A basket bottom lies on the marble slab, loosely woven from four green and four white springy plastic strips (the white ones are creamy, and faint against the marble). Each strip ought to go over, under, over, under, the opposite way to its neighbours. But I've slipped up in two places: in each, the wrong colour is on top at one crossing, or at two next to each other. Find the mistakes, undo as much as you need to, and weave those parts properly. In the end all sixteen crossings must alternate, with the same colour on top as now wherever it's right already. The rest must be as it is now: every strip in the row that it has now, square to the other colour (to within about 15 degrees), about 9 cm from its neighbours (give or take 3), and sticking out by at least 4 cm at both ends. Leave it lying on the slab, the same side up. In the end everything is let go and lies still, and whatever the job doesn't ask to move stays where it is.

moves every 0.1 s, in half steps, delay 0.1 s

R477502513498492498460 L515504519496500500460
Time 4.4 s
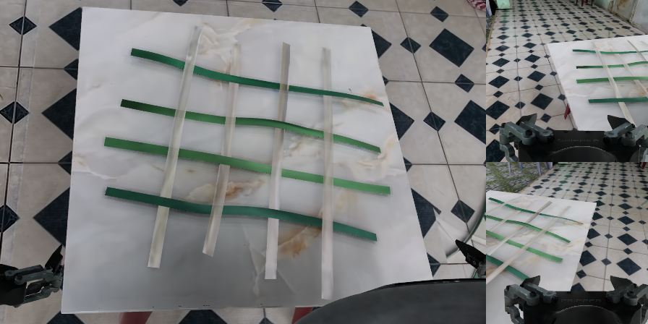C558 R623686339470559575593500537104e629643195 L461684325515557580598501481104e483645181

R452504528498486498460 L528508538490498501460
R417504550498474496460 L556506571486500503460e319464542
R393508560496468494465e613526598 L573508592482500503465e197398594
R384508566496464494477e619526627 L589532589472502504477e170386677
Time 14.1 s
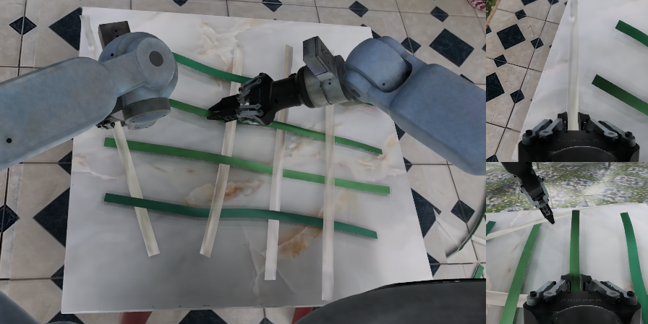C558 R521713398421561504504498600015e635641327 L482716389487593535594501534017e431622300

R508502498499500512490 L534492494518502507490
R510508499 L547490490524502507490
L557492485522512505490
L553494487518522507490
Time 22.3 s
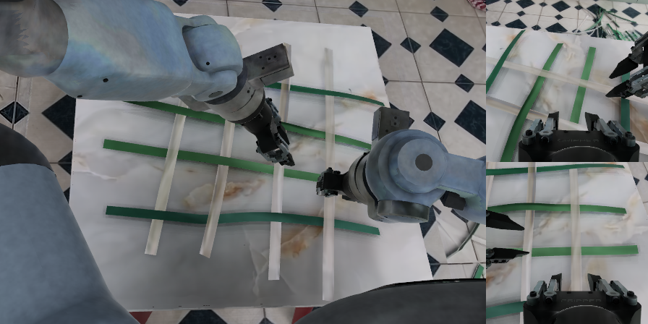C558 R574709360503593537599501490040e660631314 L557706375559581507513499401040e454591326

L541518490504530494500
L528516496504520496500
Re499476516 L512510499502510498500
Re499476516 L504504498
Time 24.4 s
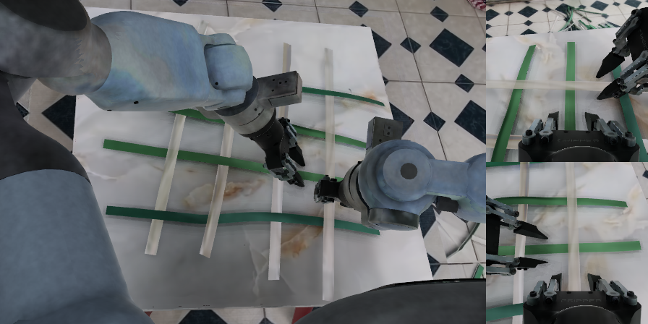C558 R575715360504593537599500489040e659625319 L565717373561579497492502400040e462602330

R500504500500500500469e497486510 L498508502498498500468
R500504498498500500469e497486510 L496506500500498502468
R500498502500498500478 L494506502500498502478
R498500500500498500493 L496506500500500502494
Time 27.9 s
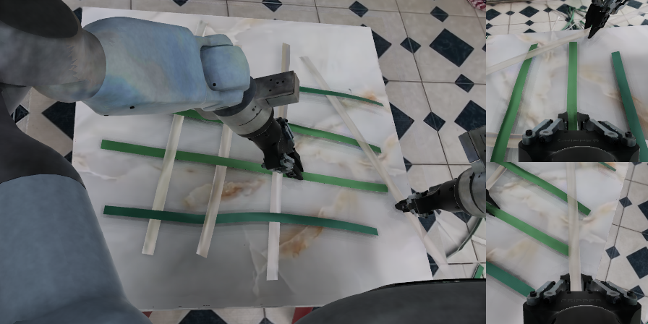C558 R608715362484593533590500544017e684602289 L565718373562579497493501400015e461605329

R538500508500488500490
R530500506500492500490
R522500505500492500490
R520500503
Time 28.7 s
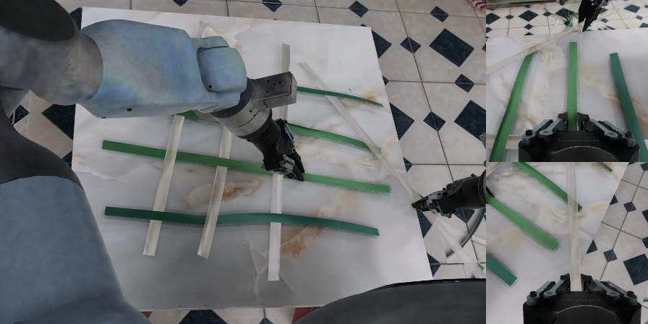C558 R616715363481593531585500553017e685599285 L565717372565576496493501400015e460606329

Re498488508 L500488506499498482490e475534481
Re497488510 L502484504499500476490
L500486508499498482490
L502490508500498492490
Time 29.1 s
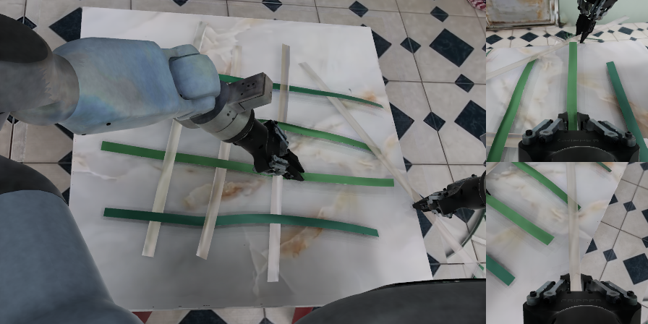C558 R616715363481593531585500553017e685598286 L564716372575566495493500400015e455612325

L504490506
L504490506
L504490506
L504490506
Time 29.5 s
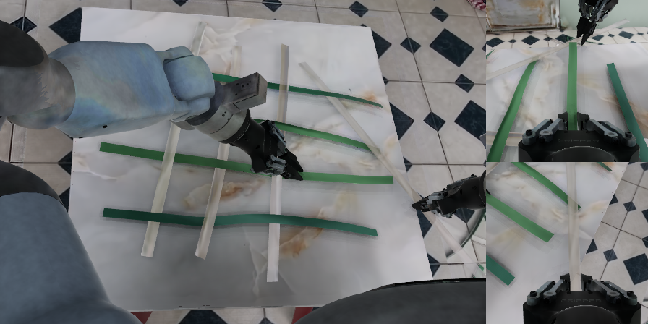C558 R616715363481593531585500553017e685598286 L564716372576565495494500400015e455613325

L502494504
L502496502
hold
hold
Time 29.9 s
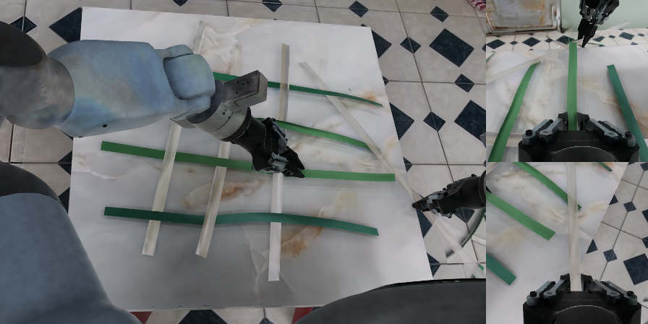C558 R616715363481593531585500553017e685598286 L565715373577564496494501400015e455613324

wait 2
R490500499500504500490 L500498500498500496490
R480500497500508500490 L500496500498500494490
R460500492500514500490
R451500487500518500490
R443500487500518500490
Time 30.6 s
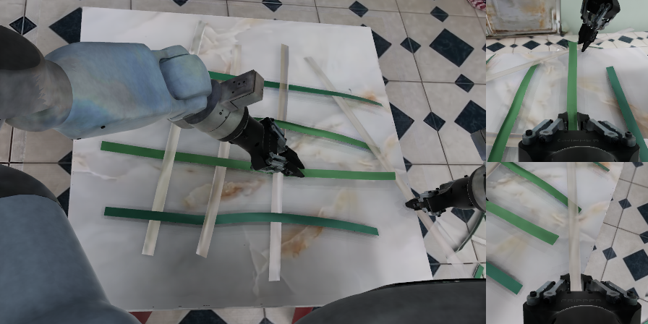C558 R611715363484593533589499545017e684599290 L565714373578563496494501400015e454614324

R445500487500520500490
R445500489500520502490
R445500489498520502490
R446500491498520500490
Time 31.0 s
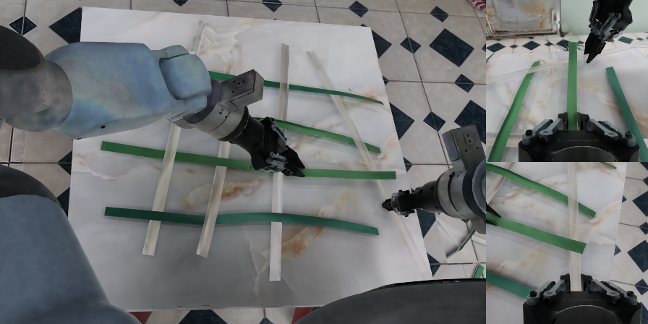C558 R600715361489593535595500530017e680603299 L565714373578562495494501400015e454614324

R444500493500518500490
R446500493500520500490
R448500495500520500490
R446500497500520500490
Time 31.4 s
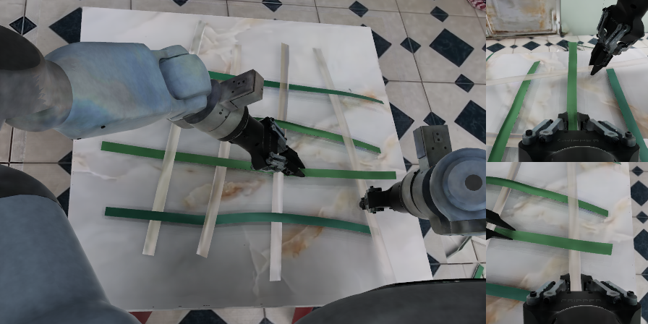C558 R590715360495593536599500514017e673609309 L565714373578562495494501400015e454614324

R450502497500520500490
R470502498500512500490
R476502499500510500490
R476500501500512500490
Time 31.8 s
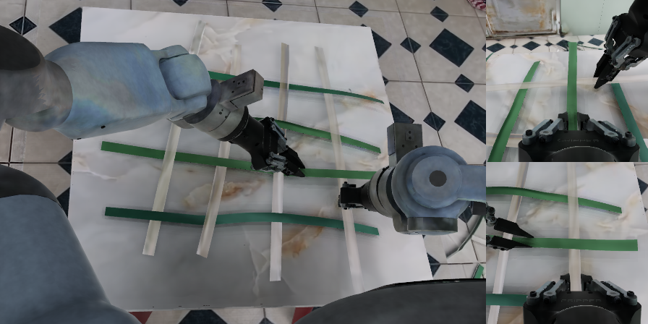C558 R581715360500593537600500502017e665614317 L565714373578562495494501400015e454614324

R470500500500510502490
R484502501500508500490
R486502499498508500490
R486502499500506500490
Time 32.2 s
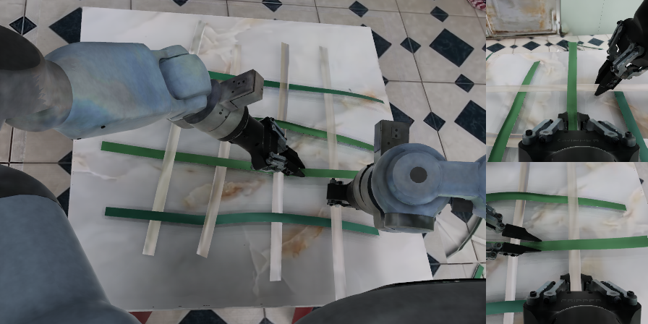C558 R577715360501593537600500496017e661617321 L565714373578562495494500400015e454614324

R488500501500506500490
R490502499
R494500502e487486517 L500504500500500506490
Re491480516 L500506498501500512490
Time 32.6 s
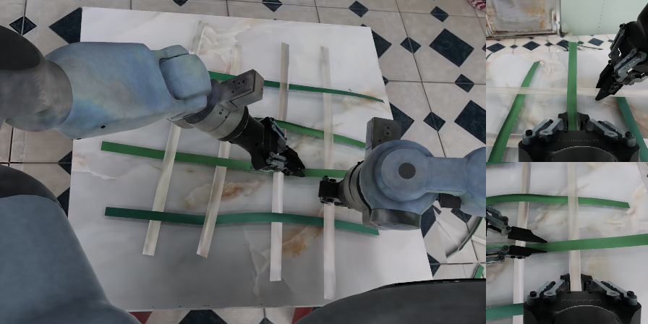C558 R574715360503593536600500492017e658618324 L564715373578563495494500400015e454614324

L504504498503502516490
L504506498503502516490
L502506498501502510490
R496496502 L498506496
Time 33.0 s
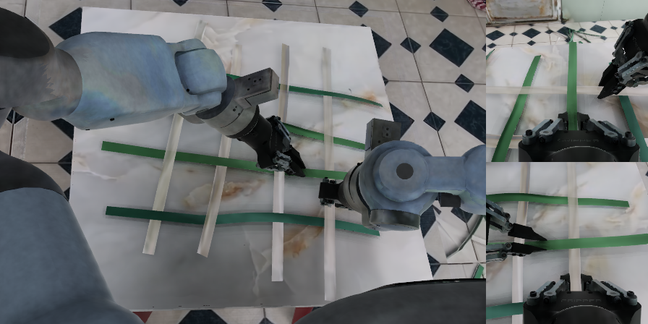C558 R575716360503593536600500491017e657616325 L565715373572569496494501400015e456611326

R496496502 L496508496
R498498502 L498506496
R498498502 L498506496
R498498502e496494506 L498506496
Re496494506 L498506496
L498506498
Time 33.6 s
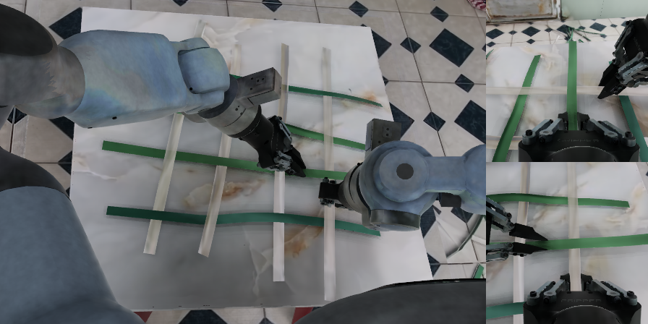C558 R575716360503593536600500491017e657615325 L565715373571570496494501400015e456610326

L498504498
L498504498
L498504498
L498504496
L498504496
L498504496
R498500500500502500525 L498504496500500502526
R498500500500502500525 L498504496500500502526
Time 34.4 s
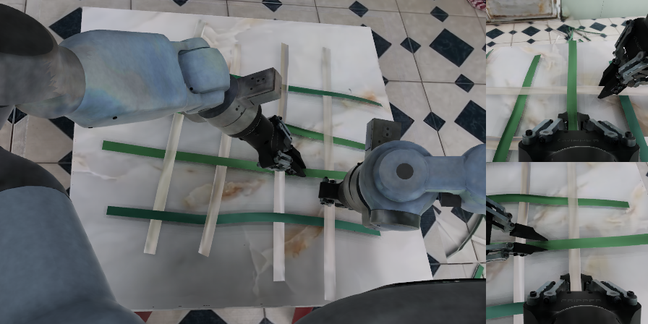C558 R575716360503593536600500491017e657615326 L565715374571570496494501400015e457610326

R506504496500500498519 L502498500500500498520
R510508493498500498506 L504494506500498498507
R508506492 L502496504
R504504496 L502496502
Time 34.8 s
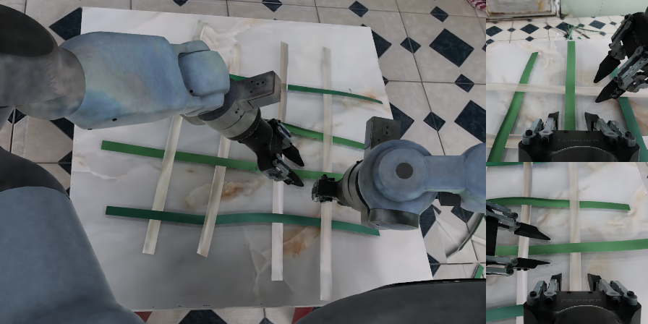C558 R574715361503593537600501491040e657615326 L565716373570571496494500400040e457610326

R504504498
R502502498
R502480500 L498478502
R502460500 L498458502
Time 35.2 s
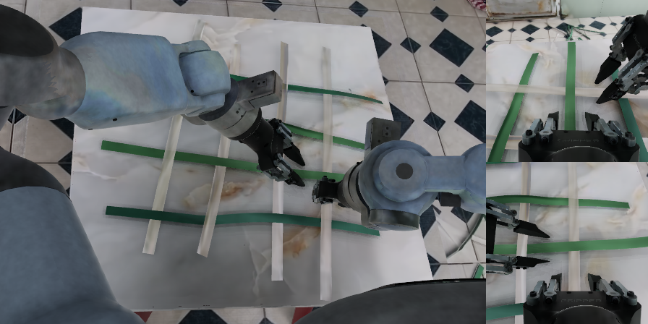C558 R574715360503593537600500491040e657615326 L565716373571571496494500400040e457610326

R494456504504478502500 L486446491498480504500
R492466502506454504500 L471446476491458510500
R496472496504448504500 L461458450489454511500
R494472494504450504500 L461468440489454511500e423502438
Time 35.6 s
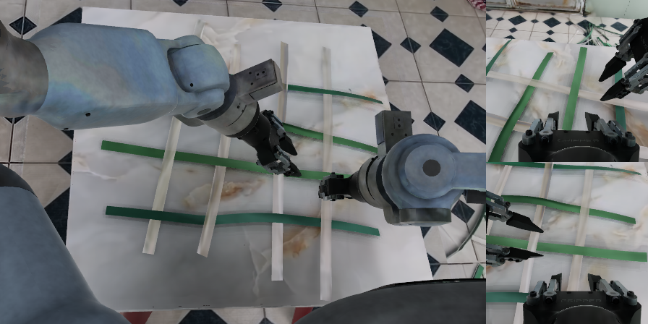C558 R574709360496592538600501508040e662610322 L560708373567574506512498401040e448604322

R488474493506450504500 L455480434489454511500e431514436
R487478489504448502500 L457484434489454509500
R483482485504448502500 L455492434489454509500
R483486487504450504500 L455496436489454509500
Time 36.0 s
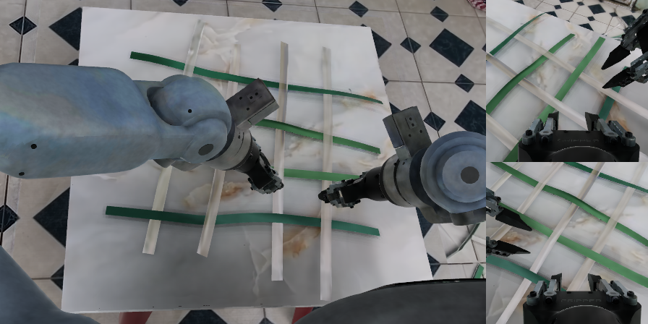C558 R571704358477591535587503550040e670603314 L548704363552582526552494415040e433605309

R483494483504450504500 L453502435487454511500e481502477
R485498487504450504500 L453502439489454511500e491496489
R485506485504450504500 L451506443491452514500
R487510489504450502500 L451510443489452511500
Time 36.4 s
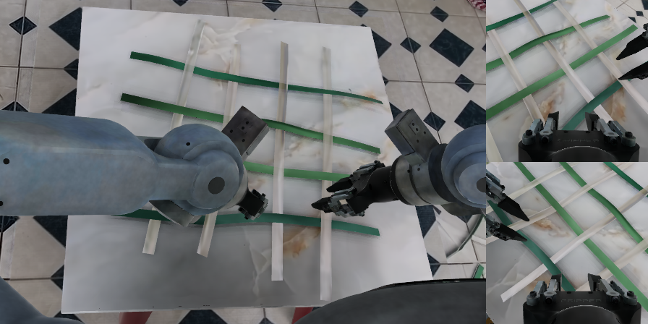C558 R566702355462589526561503579040e673599310 L536704352532588535580495440040e429607304

R489514487504450502500e489470519 L455516442487454509500
R488516493504450502500e483466527 L453520445489452511500
R494520496504450502500 L466522456491462510500
R494520500506450502500 L484522465494474506500
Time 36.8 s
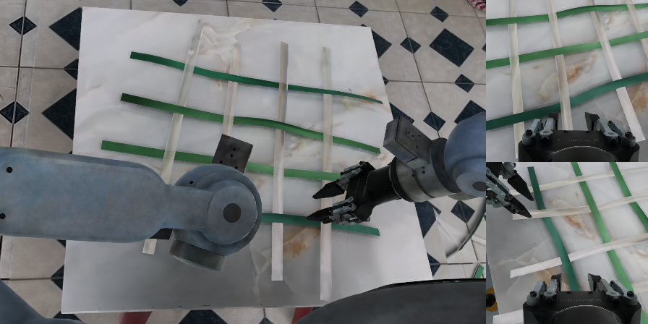C558 R563706351452587511526502596040e671595313 L525708342511592537596500473040e430612304

R498518502504462502500 L493514486496488504500
R500514504502472502500 L502506492
R502508504502486500500
R502502506
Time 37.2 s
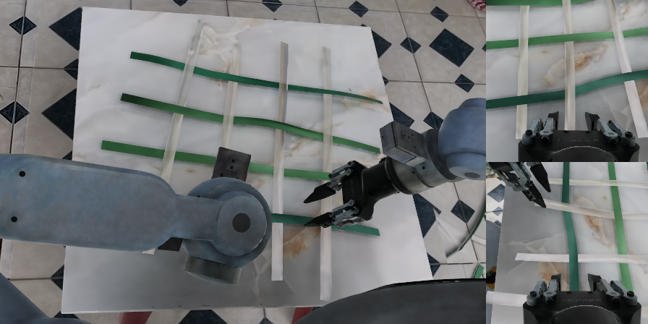C558 R563709351449586500501500600040e668593318 L523710339506593535598501481040e432614305

hold
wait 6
R498514498 L500508500
R496530496 L498518500500502500500
R498532494 L498524498
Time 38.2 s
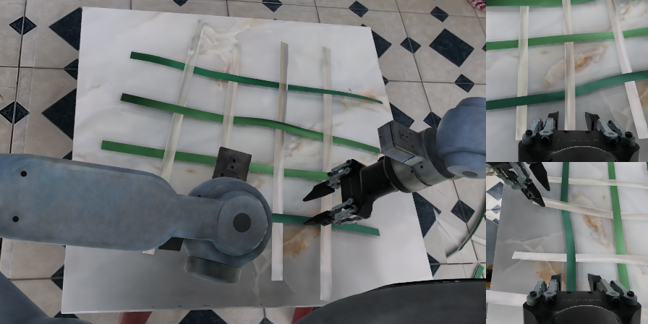C558 R562711351449586501500499600040e667593319 L523711340506593535598501480040e432615305

R500526496 L498524496
R500518500 L500520496
R500516496 L500516496
R500512498 L500512498
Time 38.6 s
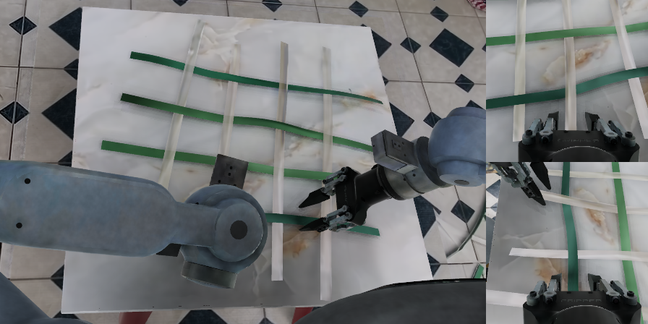C558 R562715351449586501500499600040e666596320 L523715339506593535598501480040e432616305

R500508498 L500508498
R500504498500500500469 L502504498500500498468
R500502498500500500469 L502502498500500498468
R500502496498500500478 L498502498500500500478
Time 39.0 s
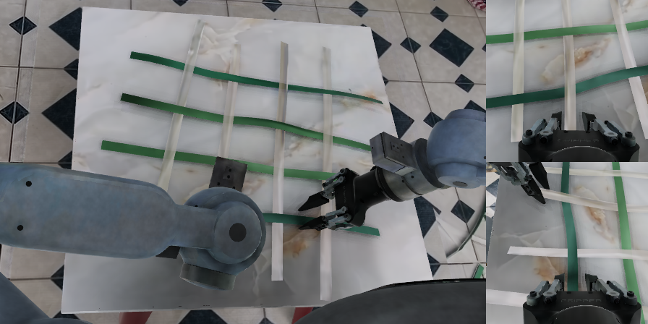C558 R562716351449586501500499600023e665596321 L523716339507593535598501479024e432617305

R500502496498500500494 L498502498500500500493
R500502496500500500494 L498502498500500500493
R500502498500500500494 L498502500500500500493
hold
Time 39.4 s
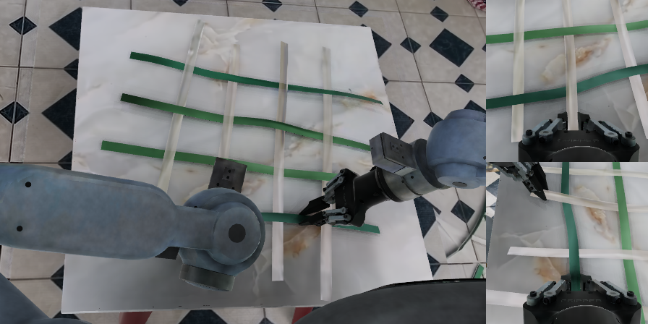C558 R562716351449586500500499600015e665596321 L523716339507593535598501479017e432617305

hold
hold
hold
R500500498500504500490 L504500498
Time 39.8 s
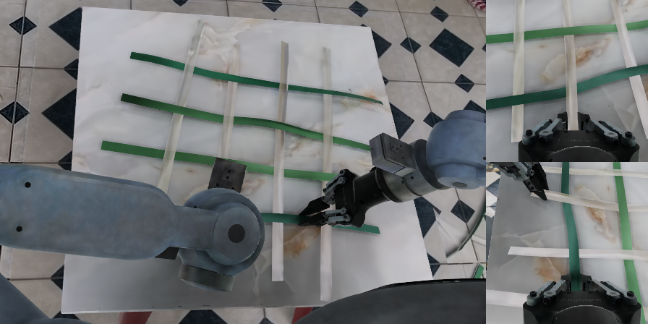C558 R562716351449586500500499600015e665596321 L523716339507593535598501479017e432617305

R500500498500506500490 L506500498500498500490
R498500496500508500490 L510500499500496500490
R498498498500510500490 L512500499
R498498496500508500490 L512498501500498500490
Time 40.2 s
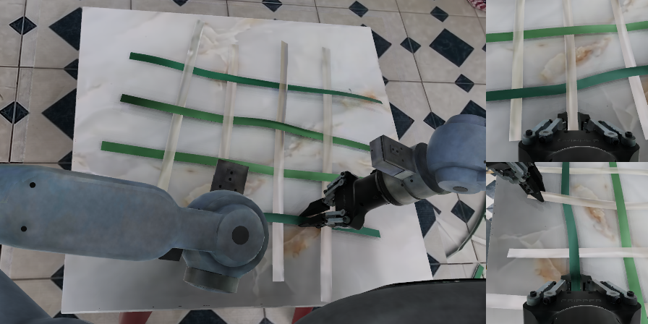C558 R562717351450586502504500600015e666597320 L524716339506593535598501481017e433618305

R498498498500508502490 L510498501500496500490
L508500498
L504500498e506494508
Le504492508
